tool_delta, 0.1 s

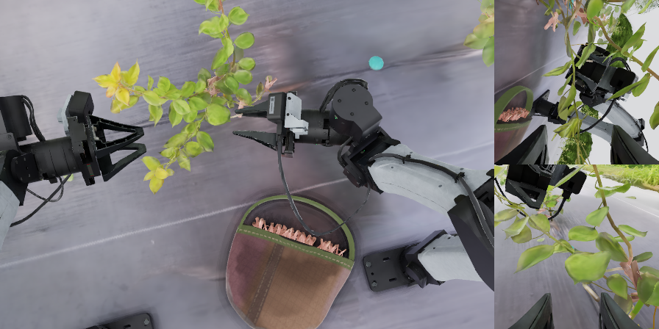R -6 680 183, -99 12 8, 8 -8 99, 33. L -174 642 143, 93 25 27, 14 -92 37, 44. Camera 828, 0 99 16, 100 0 0

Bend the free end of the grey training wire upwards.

R508508505497501498499 L500500500500500500499
